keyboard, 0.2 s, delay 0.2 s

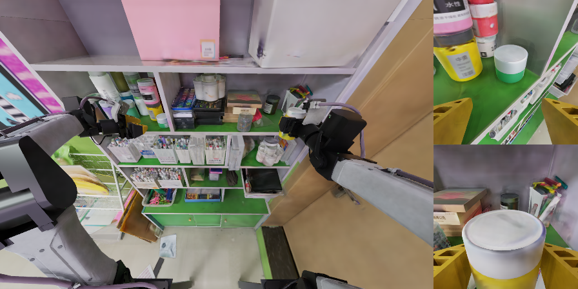R 306 243 421, 1 6 100, 100 -1 -1, 65. L -332 299 458, 66 32 68, 72 -2 -69, 75. Camera 610, 1 67 74, 100 -1 0

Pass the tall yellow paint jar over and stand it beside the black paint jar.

R> x13 L> x3
